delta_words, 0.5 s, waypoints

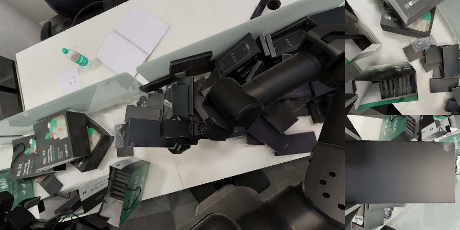R -119 588 -20, -72 69 -10, -1 13 99, 93. L -520 500 -267, 19 98 12, 93 -14 -34, 106. Camera 877, -18 98 9, 98 18 0

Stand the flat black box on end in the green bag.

R left 55 up 2 near 50 tipaway 5 ccw 16 tipleft 13 close 7 L right 121 up 49 away 82 tipaway 10 cw 26 tipright 4
